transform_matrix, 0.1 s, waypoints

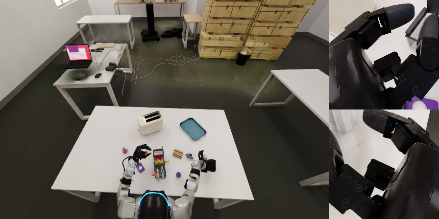R 341 -373 22, 38 0 -92, 17 -98 7, 40, tips 4 60 132, 1 110 128, -40 44 61. L 348 69 160, 14 -97 -22, -99 -12 -9, 15, tips -2 -75 129, -1 -94 131, -41 -42 56. Camera -64 -54 1088, 67 3 -74, 4 -100 0
right matrix: 0.908 0.172 0.383 0.341 0.185 -0.983 0.002 -0.373 0.377 0.069 -0.924 0.022; gripper: 0.040; thumb: 0.004 0.060 0.132; index: 0.001 0.110 0.128; middle: -0.040 0.044 0.061
left matrix: -0.061 -0.989 0.136 0.348 -0.227 -0.119 -0.967 0.069 0.972 -0.089 -0.217 0.160; gripper: 0.015; thumb: -0.002 -0.075 0.129; index: -0.001 -0.094 0.131; middle: -0.041 -0.042 0.056

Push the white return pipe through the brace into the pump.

right matrix: 0.907 0.167 0.387 0.343 0.178 -0.984 0.009 -0.372 0.382 0.061 -0.922 0.013; gripper: 0.037; thumb: 0.003 0.060 0.132; index: 0.001 0.111 0.128
left matrix: -0.060 -0.989 0.136 0.348 -0.229 -0.119 -0.966 0.068 0.972 -0.089 -0.219 0.160; gripper: 0.021; index: -0.001 -0.093 0.131
